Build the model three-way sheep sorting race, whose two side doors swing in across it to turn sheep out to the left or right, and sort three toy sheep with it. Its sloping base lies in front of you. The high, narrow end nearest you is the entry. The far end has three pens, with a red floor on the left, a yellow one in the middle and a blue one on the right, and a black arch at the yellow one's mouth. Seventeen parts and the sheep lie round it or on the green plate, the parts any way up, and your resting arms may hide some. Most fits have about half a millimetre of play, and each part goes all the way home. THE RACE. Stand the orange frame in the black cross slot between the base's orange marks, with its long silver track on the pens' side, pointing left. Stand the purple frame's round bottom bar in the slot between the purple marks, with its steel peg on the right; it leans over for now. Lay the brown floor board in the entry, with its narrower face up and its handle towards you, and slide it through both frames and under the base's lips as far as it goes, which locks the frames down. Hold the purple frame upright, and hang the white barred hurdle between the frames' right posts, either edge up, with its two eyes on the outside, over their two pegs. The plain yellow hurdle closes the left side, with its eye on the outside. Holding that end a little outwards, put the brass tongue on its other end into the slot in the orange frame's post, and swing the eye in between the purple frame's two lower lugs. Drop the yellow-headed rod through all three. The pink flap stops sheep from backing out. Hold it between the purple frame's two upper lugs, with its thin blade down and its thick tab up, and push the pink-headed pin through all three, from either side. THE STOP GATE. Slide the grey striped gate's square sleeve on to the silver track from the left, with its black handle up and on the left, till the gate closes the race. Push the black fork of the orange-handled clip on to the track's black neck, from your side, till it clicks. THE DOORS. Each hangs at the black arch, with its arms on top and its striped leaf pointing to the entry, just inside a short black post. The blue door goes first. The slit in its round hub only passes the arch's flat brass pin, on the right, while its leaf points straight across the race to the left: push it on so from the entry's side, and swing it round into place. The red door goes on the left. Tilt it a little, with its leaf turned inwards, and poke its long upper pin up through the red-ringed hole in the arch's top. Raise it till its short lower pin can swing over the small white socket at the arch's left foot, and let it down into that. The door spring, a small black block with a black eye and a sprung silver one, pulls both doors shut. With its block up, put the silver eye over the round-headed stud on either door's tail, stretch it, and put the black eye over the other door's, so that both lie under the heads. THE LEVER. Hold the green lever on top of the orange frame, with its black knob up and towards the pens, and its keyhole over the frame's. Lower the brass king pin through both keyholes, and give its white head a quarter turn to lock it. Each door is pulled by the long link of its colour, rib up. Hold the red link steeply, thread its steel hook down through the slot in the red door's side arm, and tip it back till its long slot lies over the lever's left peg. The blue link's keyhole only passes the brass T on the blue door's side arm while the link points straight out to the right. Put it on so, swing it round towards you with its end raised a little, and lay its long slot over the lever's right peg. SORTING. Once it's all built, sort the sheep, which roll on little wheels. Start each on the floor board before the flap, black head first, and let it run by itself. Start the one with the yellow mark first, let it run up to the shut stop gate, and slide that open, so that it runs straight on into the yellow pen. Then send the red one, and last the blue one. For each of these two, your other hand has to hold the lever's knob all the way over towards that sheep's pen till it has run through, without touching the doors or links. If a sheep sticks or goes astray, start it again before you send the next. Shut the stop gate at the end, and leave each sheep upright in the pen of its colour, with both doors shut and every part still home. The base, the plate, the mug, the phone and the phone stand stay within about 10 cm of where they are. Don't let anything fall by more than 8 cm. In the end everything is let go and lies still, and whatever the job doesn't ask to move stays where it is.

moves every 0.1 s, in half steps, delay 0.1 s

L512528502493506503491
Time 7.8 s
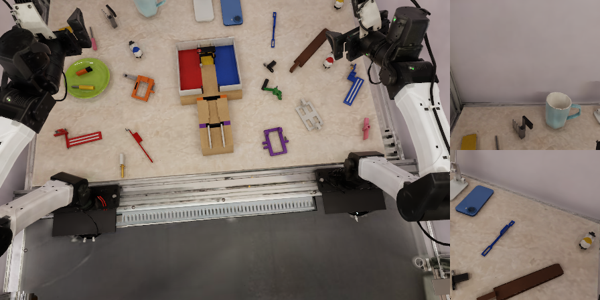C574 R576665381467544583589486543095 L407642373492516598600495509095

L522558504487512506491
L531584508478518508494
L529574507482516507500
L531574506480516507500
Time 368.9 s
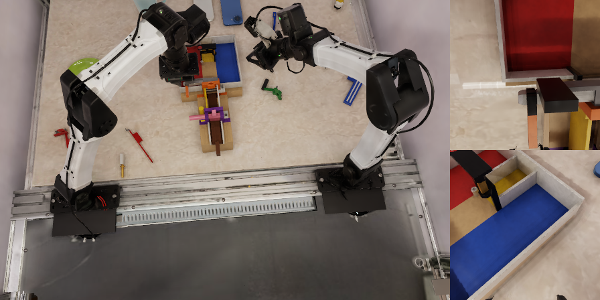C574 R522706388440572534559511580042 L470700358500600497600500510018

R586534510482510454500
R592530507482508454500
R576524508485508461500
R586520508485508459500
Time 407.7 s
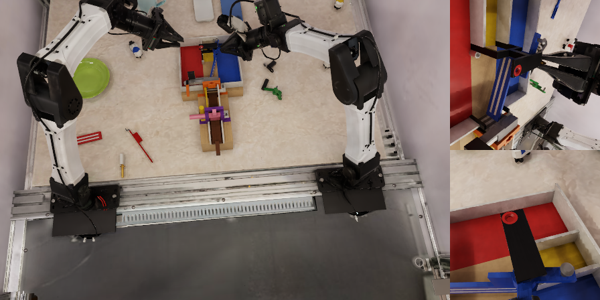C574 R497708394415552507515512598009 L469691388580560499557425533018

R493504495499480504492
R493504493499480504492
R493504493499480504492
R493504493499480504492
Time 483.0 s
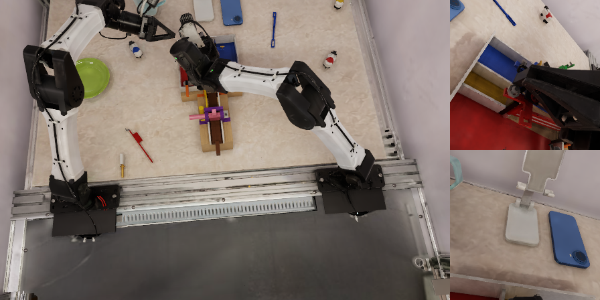C574 R480701402496534594595471514013 L461697398590543498532431435031

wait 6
R502498500500502502490
R506496501
R506496501
R508496501
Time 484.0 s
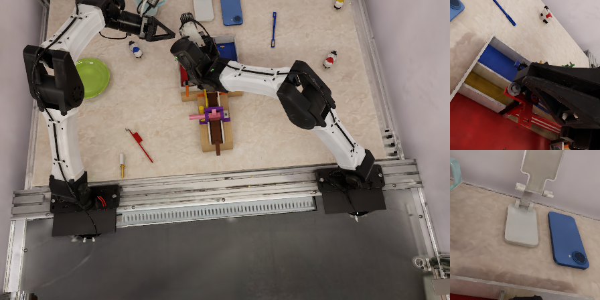C574 R481700402496533594595471514013 L461697398590543498532431435031

R508498501500504502490
R508500501
R508500501
R510498502499504504490
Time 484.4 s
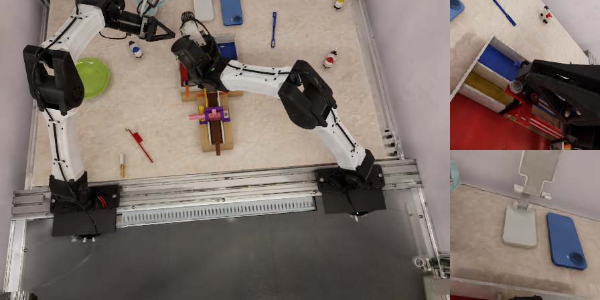C574 R481699403496533594595471514013 L461697398590543498532431435031

R512498502
R512498502
R512500502
R510502502
R510502502
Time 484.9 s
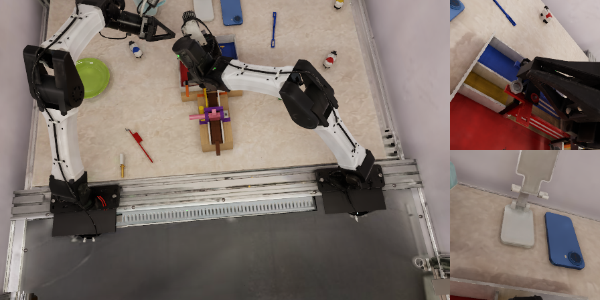C574 R483699403497534594595471514013 L461697398590543498532431435031

R508502501
R508502501
R508502501
R508498503
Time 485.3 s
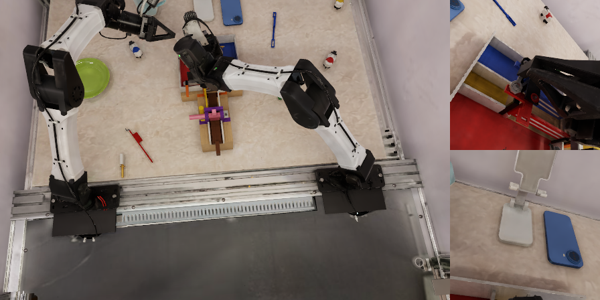C574 R483699403497534594595471514013 L461697398590543498532431435031

R509498504
R511500504
R515500505
R511500504
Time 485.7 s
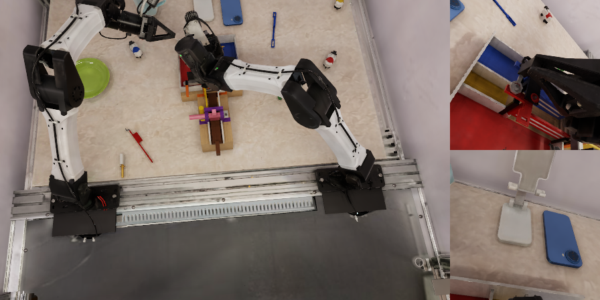C574 R484699403497534594595471514013 L461697398590543498532431435031

R509502504
R506502503
R506502503
R506502503
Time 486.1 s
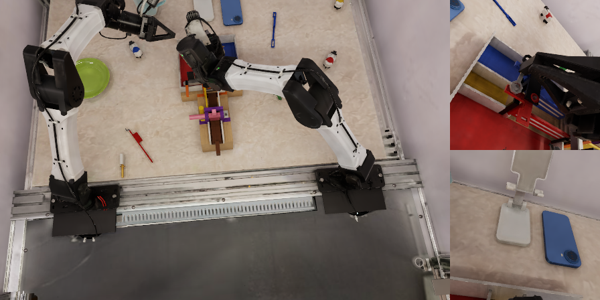C574 R485699403496534594595472514013 L461697398590543498532431435031

R506502503
R506502503
R506502503
R506502503
R506502503
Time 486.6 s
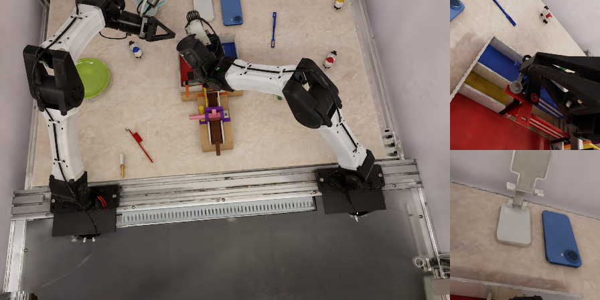C574 R485699403496534594595473514013 L461697398590543498532431435031

R506502503
R504500501
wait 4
R504500499502504500490
R504502499501504504490
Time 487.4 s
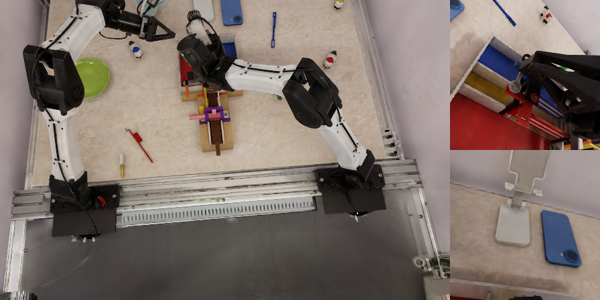C574 R485699403497534594596473513013 L461697398590543498532431435031

R504504499501502506490
R500504498501502508490
R500502500501500508490
R500498500500500510490
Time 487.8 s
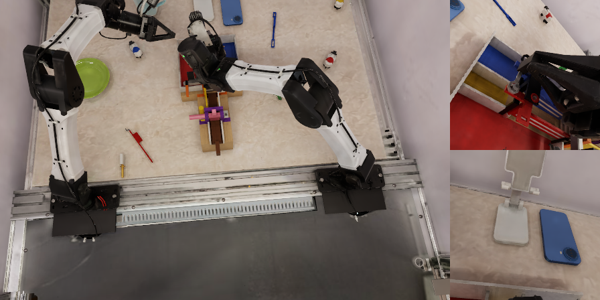C574 R486700403498533594596476511013 L461697398590543498532431435031

R500498500500500510490
R500498500498500512490
R500500500497500514490
R500502500497500516490
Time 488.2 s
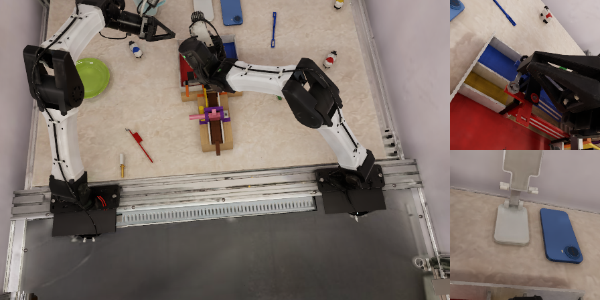C574 R486700403498533594598480509013 L461697398590543498532431435031

R500504498497498516490
R498504500495498513490
R496502501496496511490
R492504501494496509490
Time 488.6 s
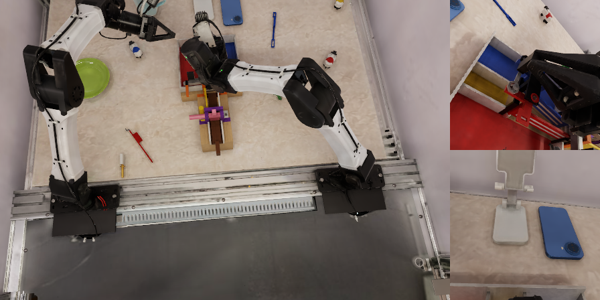C574 R487701403498533594599486507013 L461697398590543498532431435031

R492504501494496509490
R494504501492496509490
R494504501493494507490
R494504499493496507490
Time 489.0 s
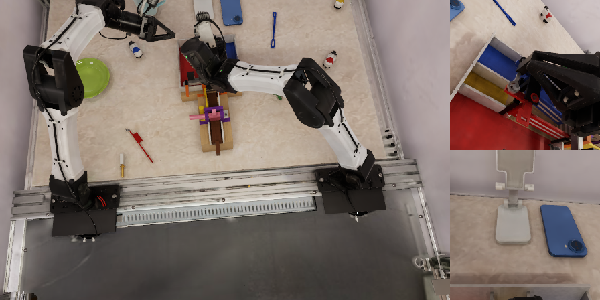C574 R487701403496534594599490507013 L461697398590543498532431435031

R496504499493496507490
R496504499490496508490
R496504499490498508490
R496502499492498509490
